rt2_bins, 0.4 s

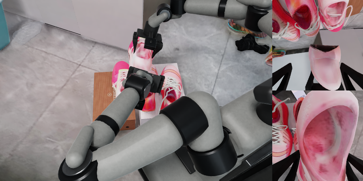R 491 18 366, -15 37 -92, 57 79 23, 77. L 380 80 365, 61 -37 -70, 66 73 19, 90. Camera -66 379 1077, 48 -28 -83, -50 -87 0

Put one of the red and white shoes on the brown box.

0 99 70 124 118 129 135 98 122 121 102 136 162 145 18
